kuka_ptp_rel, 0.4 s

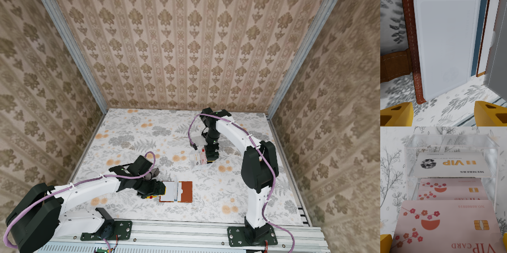R joints 22 114 101 -75 -6 -74, 344 -123 116, -1 11 -99, 99 16 0, 85. L joints -40 71 32 -30 27 -42, 145 103 46, -4 -55 -83, 3 -83 55, 47. Camera -116 -40 837, 65 1 -76, 3 -100 1

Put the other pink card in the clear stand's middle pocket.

R: PTP_REL {A1 -0.01, A2 1.04, A3 1.07, A4 0.00, A5 0.00, A6 -0.01}
R: GRIP(82.6)
L: PTP_REL {A1 -0.18, A2 -0.01, A3 -0.17, A4 0.37, A5 -0.18, A6 -0.34}
L: GRIP(48.0)
